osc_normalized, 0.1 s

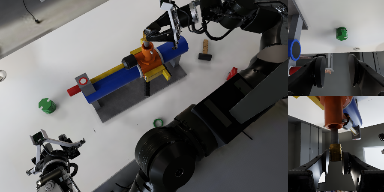R 330 -50 327, 49 76 -42, -83 55 4, 29. L 229 367 221, 71 -4 -71, 6 100 0, 38. Camera -6 206 852, 30 -21 -93, -58 -82 0

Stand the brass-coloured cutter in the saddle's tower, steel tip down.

[-0.001, -0.002, -0.049, -0.007, -0.003, 0.002, 0.66, 0.000, 0.000, 0.000, 0.000, 0.000, 0.000, 0.07]
